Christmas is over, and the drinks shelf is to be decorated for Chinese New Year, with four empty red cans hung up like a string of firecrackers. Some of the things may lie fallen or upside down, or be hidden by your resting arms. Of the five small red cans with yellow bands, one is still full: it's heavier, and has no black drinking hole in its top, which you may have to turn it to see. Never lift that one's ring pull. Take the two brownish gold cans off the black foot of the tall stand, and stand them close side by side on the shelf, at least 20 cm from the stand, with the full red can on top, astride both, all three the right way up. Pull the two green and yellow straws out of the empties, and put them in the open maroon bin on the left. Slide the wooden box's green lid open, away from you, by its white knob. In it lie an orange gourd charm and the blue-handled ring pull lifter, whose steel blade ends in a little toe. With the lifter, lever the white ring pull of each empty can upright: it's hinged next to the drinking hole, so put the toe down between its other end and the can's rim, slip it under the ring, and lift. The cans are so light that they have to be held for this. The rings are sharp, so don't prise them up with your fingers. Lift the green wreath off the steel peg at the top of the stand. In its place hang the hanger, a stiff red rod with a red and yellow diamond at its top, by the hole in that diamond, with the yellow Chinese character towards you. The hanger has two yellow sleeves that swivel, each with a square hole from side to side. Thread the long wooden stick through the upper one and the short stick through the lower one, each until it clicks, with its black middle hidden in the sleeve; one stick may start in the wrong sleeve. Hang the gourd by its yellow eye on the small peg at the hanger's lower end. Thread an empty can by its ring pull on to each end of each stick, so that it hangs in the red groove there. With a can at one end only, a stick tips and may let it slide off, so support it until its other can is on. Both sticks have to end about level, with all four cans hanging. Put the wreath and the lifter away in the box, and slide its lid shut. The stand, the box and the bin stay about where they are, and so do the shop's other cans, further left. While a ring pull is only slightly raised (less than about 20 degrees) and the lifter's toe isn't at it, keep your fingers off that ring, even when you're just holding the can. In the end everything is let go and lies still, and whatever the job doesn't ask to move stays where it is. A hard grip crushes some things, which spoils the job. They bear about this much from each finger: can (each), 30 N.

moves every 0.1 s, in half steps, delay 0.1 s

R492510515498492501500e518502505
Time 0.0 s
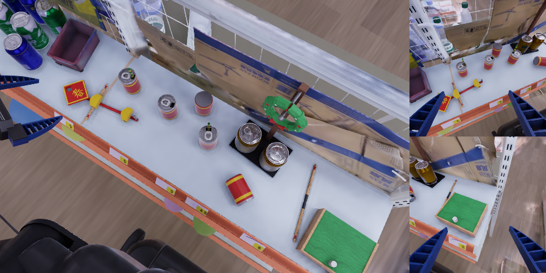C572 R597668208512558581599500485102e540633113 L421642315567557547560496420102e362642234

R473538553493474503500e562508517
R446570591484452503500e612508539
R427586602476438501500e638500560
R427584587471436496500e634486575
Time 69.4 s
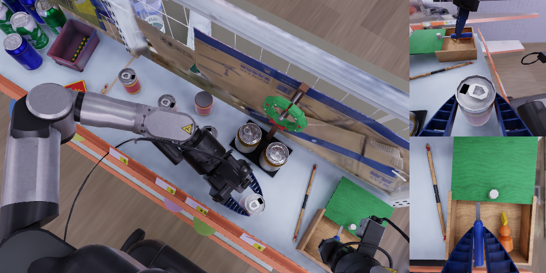C572 R583697241517594530587500450015e556568199 L534692263566544438433496426052e426640306

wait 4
L496504497500504500490e506500499
L492512493499514503490e521498501
L488518488498524505490e541496502
L487514486495532504490e558492501
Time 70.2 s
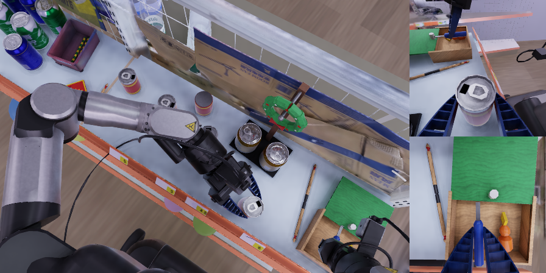C572 R583697241517594530587500450015e556568199 L532694261558544431426494434052e431639306

L485502487494536501490e568488498
L488488493494538496490e573484494
L492474497493536490490e571482490
L499464503493530486490e563482487
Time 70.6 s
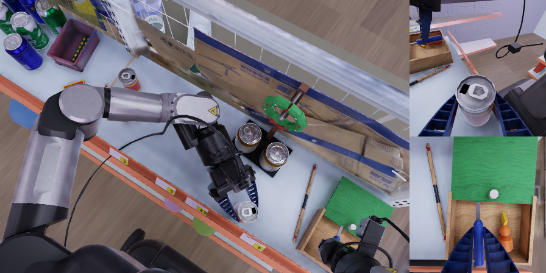C572 R583697241517594530587500450015e556568199 L529692258538538416410494457052e443637305

L501466506496522487490e548484490
L503476505498512492490e528488493
L502490504e510496497
hold
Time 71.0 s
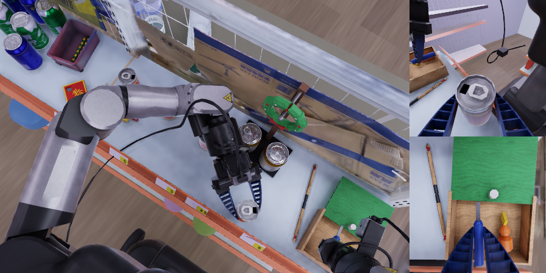C572 R583697241517594530587500450015e556568199 L529687259531534411406499467052e451635303

hold
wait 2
R504496505502502499490e496498502
R518486514506510499490e501498488
R536470525516522497490e508496471
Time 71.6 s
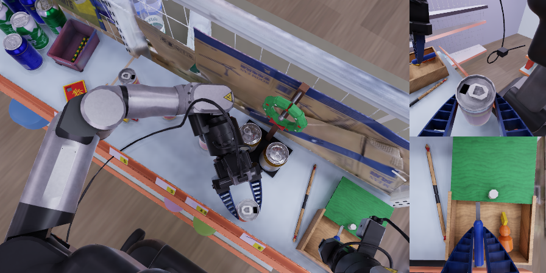C572 R584696242518593531585501448015e556568197 L529687259531534411406499467052e451635303

R554456534522532496490e518496449
R564446536528540498490e524500435
R573438531531550500490e530506423
R573438522535558508490e533514413
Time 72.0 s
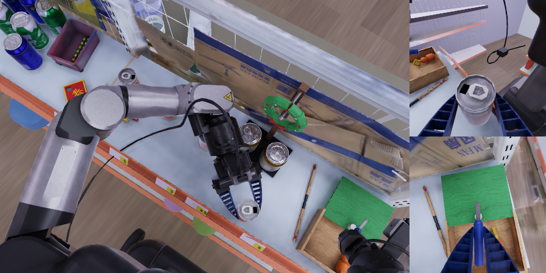C572 R596687248530587540566511426015e561569186 L529687259531534411406499467052e451635303

R565442515536560514490e538524408
R552454506533562522490e542538408
R530472499529562533490e546550411
R504488500527558542490e547564419
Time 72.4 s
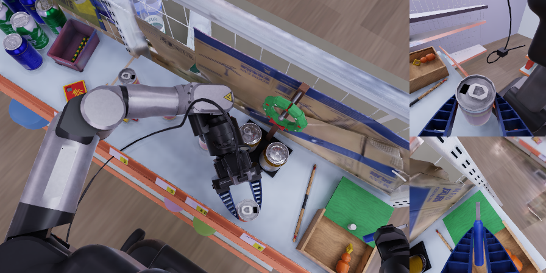C572 R607678248536583543524536410015e569576169 L529687259531534411406499467052e451635303

R474502506524552553490e548576430
R440512514519542562490e551584444
R409512524514532566490e549592459
R383506534510522571490e547594477
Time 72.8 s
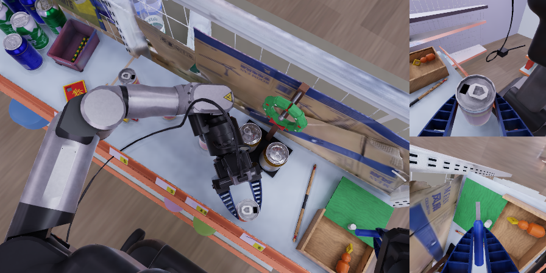C572 R595681249513589544476546415015e578592158 L529687259531534411406499467052e451635303

R364492540506510573490e544594494
R352478539505498569490e539590508
R346462535503488565490e535584521
R354450524502484559490e528576526
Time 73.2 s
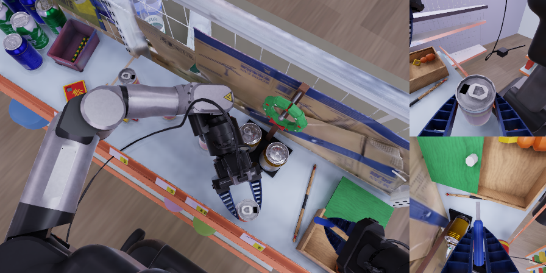C572 R565678255468584545455528415015e586609158 L529687259531534411406499467052e451635303

R368442517501480553490e522564532
R385442507499478545490e517552534
R411448501501480535490e513542531
R437460497501484524490e509530522
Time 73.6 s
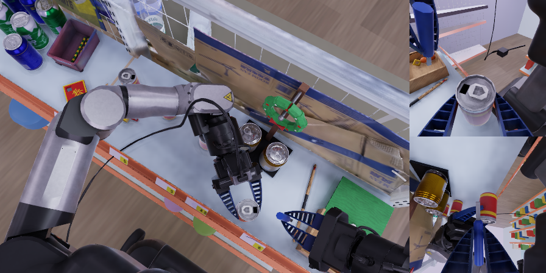C572 R541668256437568538460513409015e590620163 L529687259531534411406499467052e451635303

R463474498500490513490e504516513
R485488501501496506490e501506506
hold
hold
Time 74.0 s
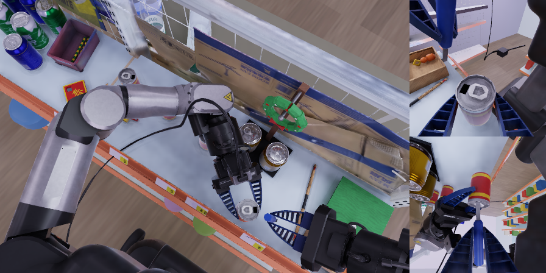C572 R536664256431564535464511408015e591624166 L529687259531534411406499467052e451635303

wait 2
R499500503499500503490e500504504
R490500507499492512490e504520522
R477498513499482525490e508540549
R465498519498474532490e507552574
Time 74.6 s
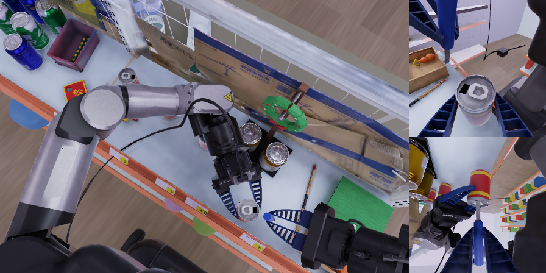C572 R534664257424557530469508405015e592627171 L529687259531534411406499467052e451635303

R455500522497468535490e503552592
R448500521498464532490e494544603
R448502516497466526490e488534599
R456500510498472519490e485520583
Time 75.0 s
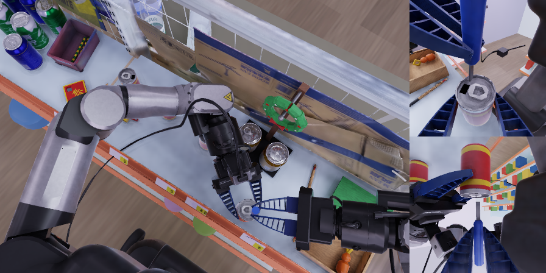C572 R524664260408538509491501400015e591636187 L529687259531534411406499467052e451635303

R472500507499482512490e489510554
R489500505500492504490e494502525
hold
hold
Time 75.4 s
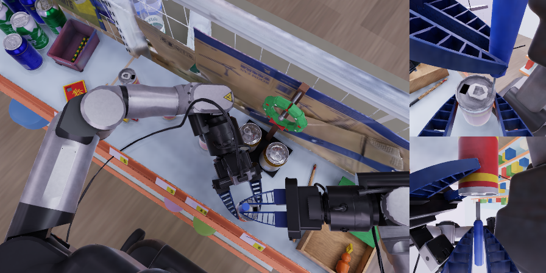C572 R521664261406533502499501400015e590638196 L529687259531534411406499467052e451635303

hold
hold
R499504498
R499508498
R499512498
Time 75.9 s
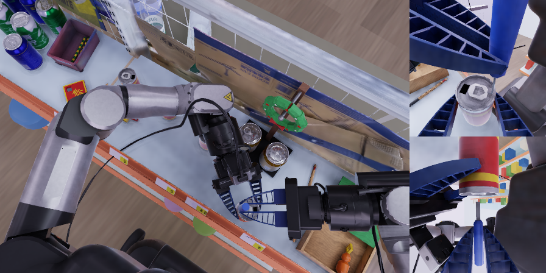C572 R521665261406533501499501400015e590638196 L529687259531534411406499467052e451635303

R499514498
R499512498
R500510500
R500508500
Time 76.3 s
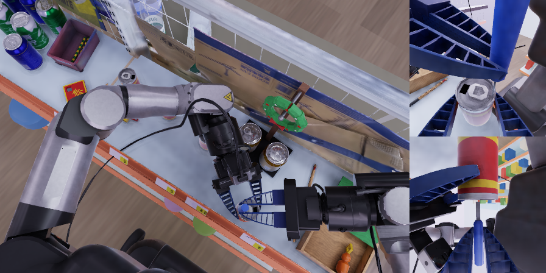C572 R521666261406533501499501400015e590639196 L529687259531534411406499467052e451635303

R502508499
R502508499
R502508499
R500508500
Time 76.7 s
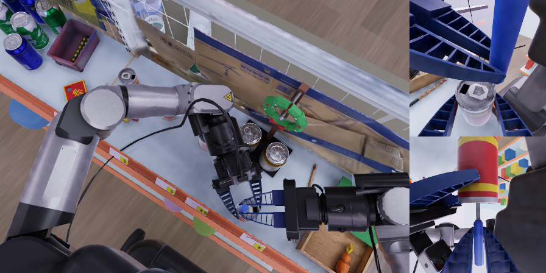C572 R521667261406533501499501400015e590639196 L529687259531534411406499467052e451635303

R500508500
R500506500
R502504499
R504504500
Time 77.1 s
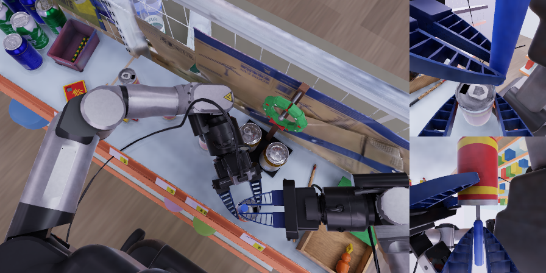C572 R521668261406533501499501400015e590639196 L529687259531534411406499467052e451635303

R504504500
R506502499
R506502499
R504500500
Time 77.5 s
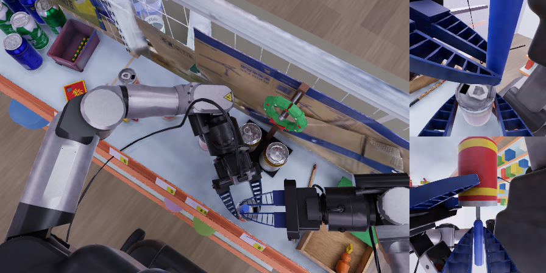C572 R522668261406533501499501400015e590639196 L529687259531534411406499467052e451635303

R500498500
R499492498
R500486500
R503484501
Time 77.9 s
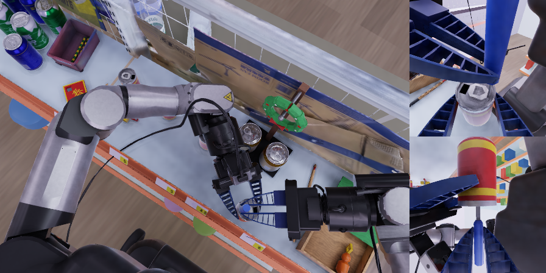C572 R522668261406533501499500400015e590639196 L529687259531534411406499467052e451635303

R504482500
R506482499
R509482500
R512484501
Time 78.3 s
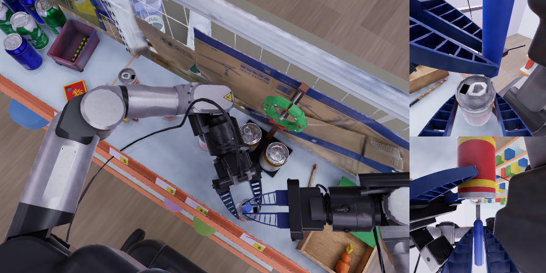C572 R523665261406533501499500400015e590638196 L529687259531534411406500467052e451635303

R512486501
R514490502
R514490502
R514492502
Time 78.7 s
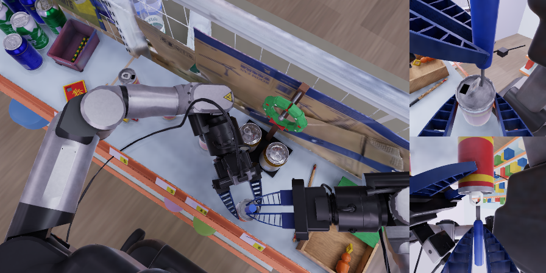C572 R525663260406533501499500400015e590637196 L529687259531534411406500467052e451635303

R512492503
R512494501
R510496502
R507496501
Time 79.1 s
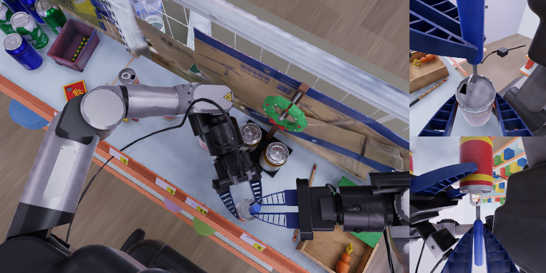C572 R527663260406533501499500400015e590637196 L529687259531534411406500467052e451635303

R504496503
R495492503
R487488502
R487480500
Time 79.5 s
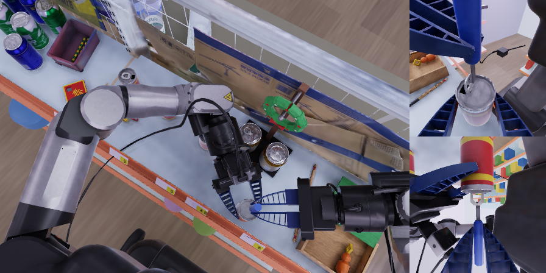C572 R526662261406533501499500400015e590636196 L529687259531534411406499467052e451635303

R493474499
R498482501
R500492500
hold
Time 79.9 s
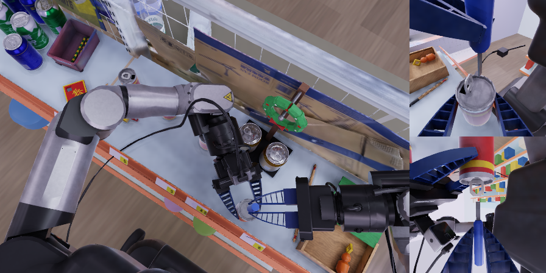C572 R525659261406533501499500400015e591635195 L529687259531534411406499467052e451635303

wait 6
R514474484e504490485
R538432450e511470455
R544424439e513464445
R525462465e507480468
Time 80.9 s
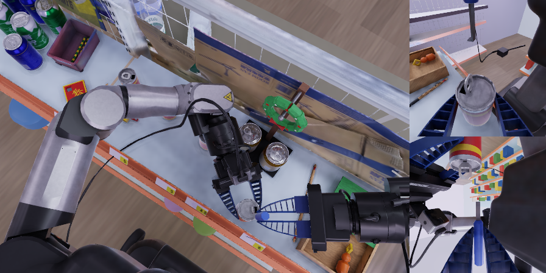C572 R530648253406533501499501400015e592632191 L529687259531534411406499467052e451635303

R506494490
R501504497
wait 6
L504504498500498500490e498502501
L513510498499490498490e490506503
